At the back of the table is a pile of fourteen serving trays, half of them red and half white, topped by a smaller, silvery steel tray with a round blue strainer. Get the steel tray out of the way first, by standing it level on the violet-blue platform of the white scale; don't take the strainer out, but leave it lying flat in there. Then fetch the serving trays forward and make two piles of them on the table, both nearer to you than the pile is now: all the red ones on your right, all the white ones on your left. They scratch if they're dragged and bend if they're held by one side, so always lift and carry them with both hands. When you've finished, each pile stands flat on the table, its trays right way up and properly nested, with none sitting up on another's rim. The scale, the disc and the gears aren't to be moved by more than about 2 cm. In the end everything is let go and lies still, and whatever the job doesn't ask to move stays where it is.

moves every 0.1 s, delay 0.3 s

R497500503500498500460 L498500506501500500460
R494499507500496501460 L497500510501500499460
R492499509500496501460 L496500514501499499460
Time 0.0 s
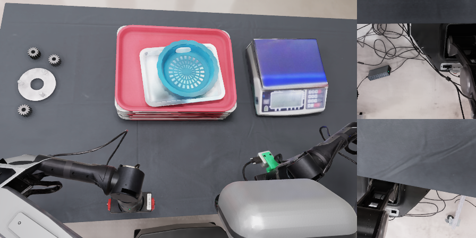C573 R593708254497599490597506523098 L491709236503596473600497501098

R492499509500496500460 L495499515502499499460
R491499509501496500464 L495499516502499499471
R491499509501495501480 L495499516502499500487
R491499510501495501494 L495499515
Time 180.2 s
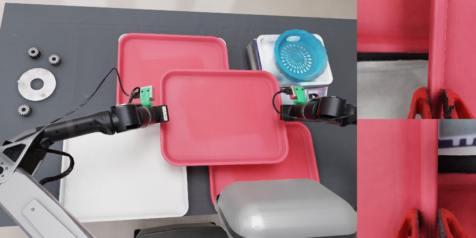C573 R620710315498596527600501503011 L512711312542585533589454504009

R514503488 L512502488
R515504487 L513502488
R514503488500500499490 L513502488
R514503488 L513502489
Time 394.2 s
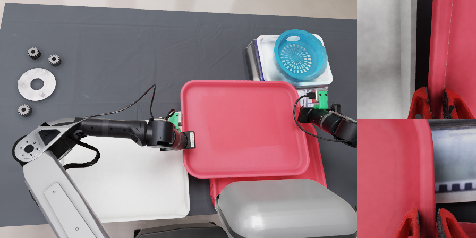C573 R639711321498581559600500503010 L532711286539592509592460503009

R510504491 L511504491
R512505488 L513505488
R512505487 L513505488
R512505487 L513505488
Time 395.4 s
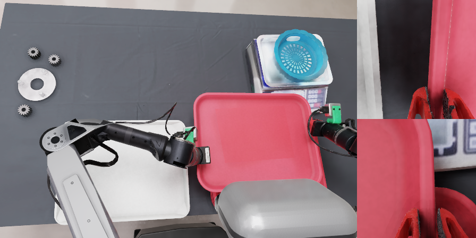C573 R650713311498581559600500503010 L543714276539592509592460503009

R512505487 L514505487
R513505486 L514505487
R512505486 L514504487
R512505486 L514504487
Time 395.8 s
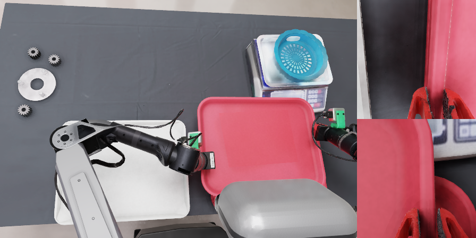C573 R654714307498581559600500503010 L547715272539592509592461503009

R509504490 L512503490
R509504489 L512504490
R510505489 L512505489
R511506487 L514505487
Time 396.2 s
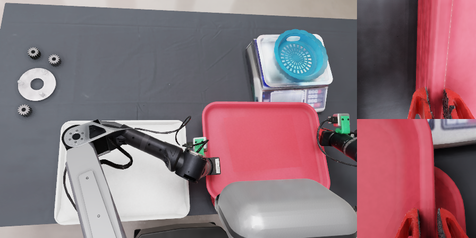C573 R658715303498581559600500503010 L551716268539592509592460503009

R510506488 L513505487
R509508489 L512507488
R509511489 L512510489
R509513489 L512511489
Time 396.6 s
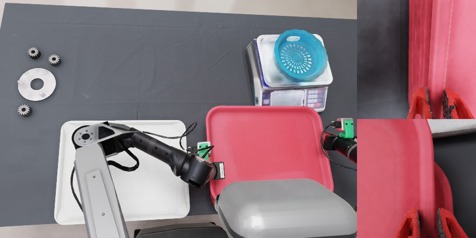C573 R661716300498581559600500503010 L554717265539592509592460503009

R509513489 L512511488
R510513489 L512511488
R507509492 L509507491
R506510493 L507508493
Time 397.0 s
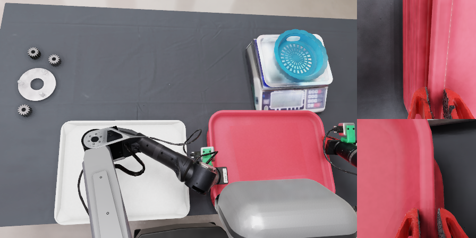C573 R664719297498581559600500503010 L557721262539592509592461503009

R505511495 L507509495
R505513494 L508511494
R504512494 L507511494
R503511495 L506510494
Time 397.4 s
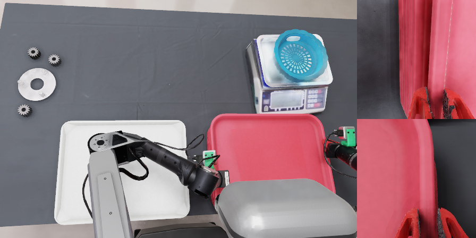C573 R667723295498581559600500503010 L560724260539592509592461503009

R503510496 L505509494
R503509497 L505507495
R502509497 L504506496
R502508498 L503506498
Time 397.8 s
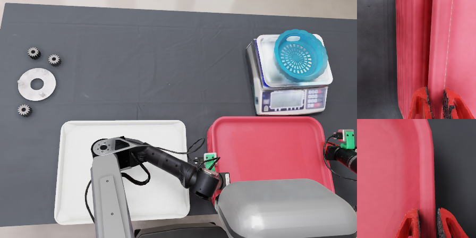C573 R668726293498581559600500503010 L561727258539591509592460503009

R502508499 L503507498
R502508499 L502507498
R501508499 L502506498
R501507499 L502506498
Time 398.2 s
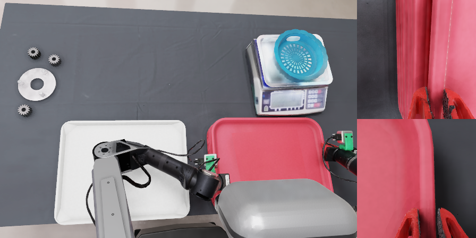C573 R669728293498581559600500503010 L562729258539592509592460503009

R501507499 L502505498
R501506499 L502505498
R501506499 L502505498
R502505499 L502504498
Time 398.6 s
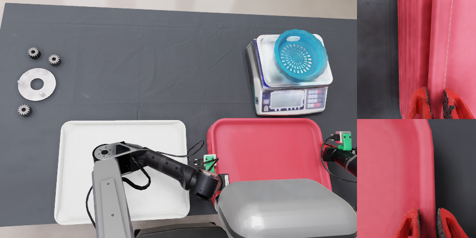C573 R668730293498581559600500503010 L562731258539592509592460503009

R502505499 L502504498
R501505499 L502504498
R501505499 L502504498
R502505499 L502504498
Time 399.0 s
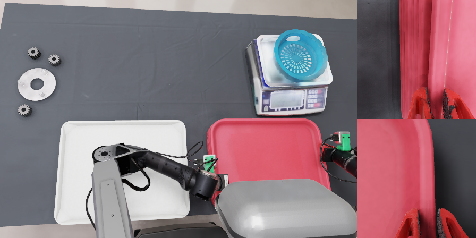C573 R668731293498581559600500503010 L562732258539592509592460503009

R502505499 L502504498
R502505499 L502504498
R501505499 L502504498
R501505499 L503504498
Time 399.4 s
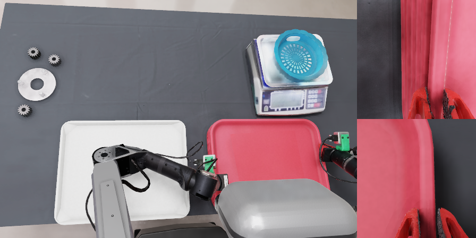C573 R668732293498581559600500503010 L562733258539592509592460503009

R502505499 L503504498
R502504499500499500516 L502503498499499499517
R501503499500499500516 L502502498499499499517
R502503498499500500512 L502502498500499499513
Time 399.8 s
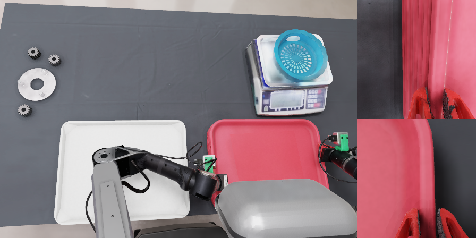C573 R669733293498581559600500503010 L562734258539592509592460503009

R502503498 L502502498
R502503498 L501502498
R502502498 L500502497
R501502499 L500501499
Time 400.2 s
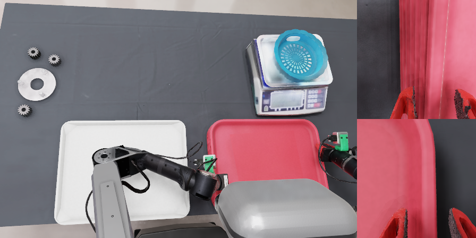C573 R668733293498580559600500504024 L562734258540591509591460503024

R501502499
hold
hold
hold
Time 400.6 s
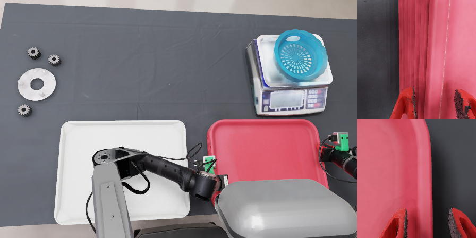C573 R669733293498581559600500503024 L562735257540591509591459503024

R499494500 L500494500
R499488500 L500488500
R500482501 L500484501
R504480502501500500531 L499483501500501501530
R507481502501501499531 L497483500500501501530
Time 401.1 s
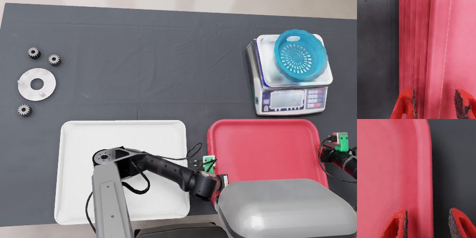C573 R668733292497582558600501504024 L562733257540591509591459505024

R507481502502501499519 L496483500501501500518
R506481501 L496484500
R507481501 L495485501
R507480501 L495484501
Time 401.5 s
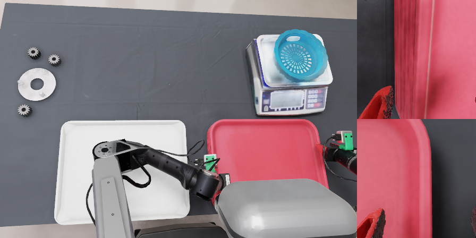C573 R669727293497581558600501504054 L562727257540591509591459504054

R506480502 L495484501
R505485502 L497488501
R503491502 L498494501
R501496500 L499498499
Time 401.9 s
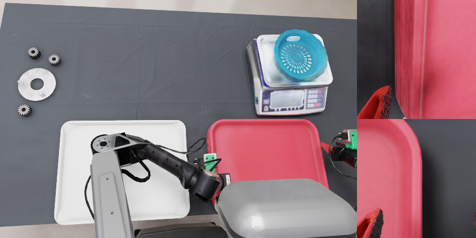C573 R671722292497581558600501505054 L560722257540591509591460504054

R500497500
R501498500
R501498500
hold
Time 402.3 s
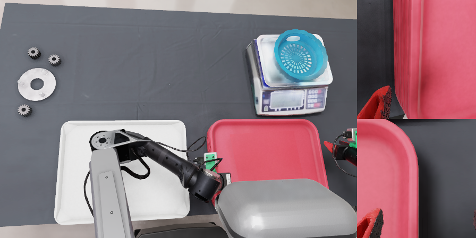C573 R671719293497581559600501504054 L560720258540591509591460503054

hold
hold
hold
hold
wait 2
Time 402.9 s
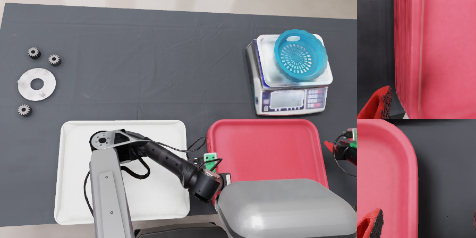C573 R671719293497581559600501504054 L560720257540591509591460503054

hold
hold
hold
hold
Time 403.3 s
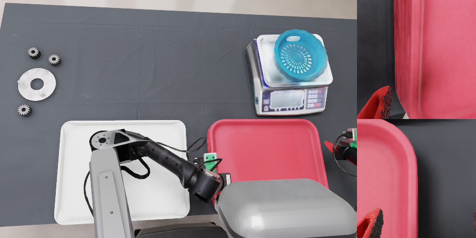C573 R671719293497581559600501504054 L559720257540591509591460503054

hold
hold
hold
hold
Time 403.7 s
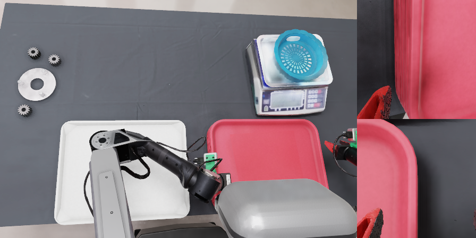C573 R671719293497581559600501504054 L559720257540591509591460503054

done
